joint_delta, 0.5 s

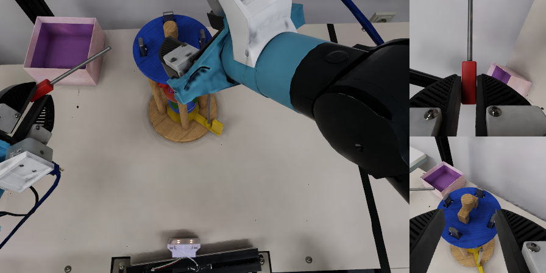R joints 34 79 -80 -1 37 1, 361 -33 323, 69 49 -54, 57 -82 0, 58. L joints 3 67 -16 31 -42 44, 347 231 202, 95 -27 -13, -23 -37 -90, 16. Camera 118 -34 622, 33 -2 -94, -4 -100 1

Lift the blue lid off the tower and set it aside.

R500500500500500500499 L435493530326632416484
